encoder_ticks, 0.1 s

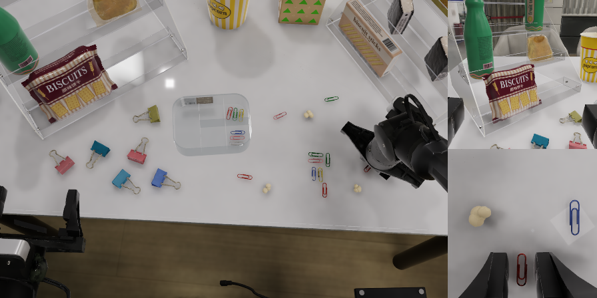R joints 9 100 -51 -15 33 65, 315 -266 18, 16 -12 -98, -64 -77 -1, 17. L joints -3 3 0 -1 7 0, 180 289 178, 100 -1 -3, -1 -100 -6, 90. Camera 7 6 850, 36 1 -93, 4 -100 0
2146,3191,1463,1876,2427,2784,17,2014,2079,2048,2037,2128,2052,90

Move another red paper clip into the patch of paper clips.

2145,3202,1475,1876,2402,2780,13,2014,2079,2048,2037,2128,2052,90
